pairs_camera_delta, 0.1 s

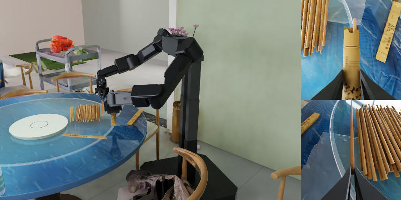R -349 0 2119, 13 83 -54, -99 6 -15, 6. L -232 79 1821, -9 50 86, 99 -5 13, 28. Base. Camera 813, 0 -94 -34

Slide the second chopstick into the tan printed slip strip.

R: position x=+14 y=-22 z=+15 rotation rx=-0.1 ry=+0.3 rz=-0.2 grip=-6 | L: position x=+0 y=+0 z=+0 rotation rx=-0.1 ry=+0.0 rz=+0.0 grip=-6
